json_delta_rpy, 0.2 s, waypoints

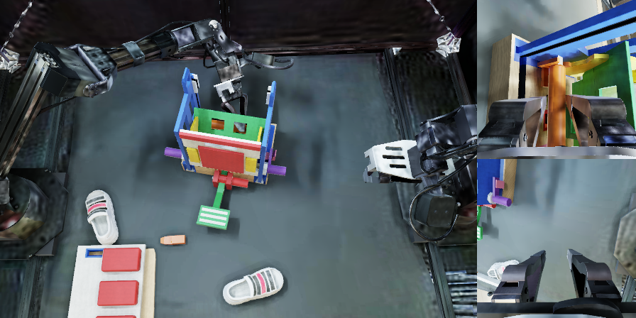R 2 -273 183, 0 29 -96, 4 -96 -29, 29. L 172 -28 79, -79 -32 -53, -59 13 80, 19. Camera -231 -17 837, 39 0 -92, -3 -100 -1

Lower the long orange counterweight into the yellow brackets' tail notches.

{"right": {"position": {"x": 0.1, "y": 0.1, "z": 0.2}, "rotation": {"roll": 0.0, "pitch": 0.1, "yaw": 0.0}, "grip": 0.48}, "left": {"position": {"x": 2.1, "y": -0.9, "z": -12.1}, "rotation": {"roll": 0.1, "pitch": 0.5, "yaw": 0.6}, "grip": 0.00}}
